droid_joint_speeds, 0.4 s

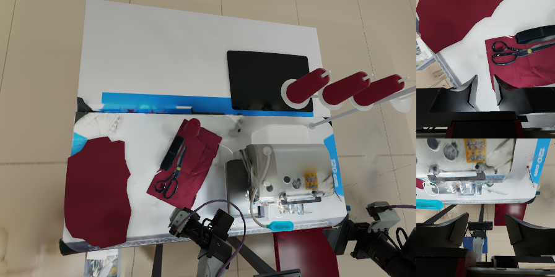R joints -12 85 111 -87 -4 -10, 273 -302 312, 47 -3 -88, -3 -100 1, 87. L joints -35 102 65 -54 -56 -90, 317 172 79, 47 68 -56, 81 -58 -2, 38. Camera 447 202 852, 19 -20 -96, -4 -98 20

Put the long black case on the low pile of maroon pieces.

[0.00, 0.00, 0.00, 0.00, 0.00, 0.00, 0.00, 0.30, -0.23, -0.15, 0.68, 0.38, 1.18, 0.55]
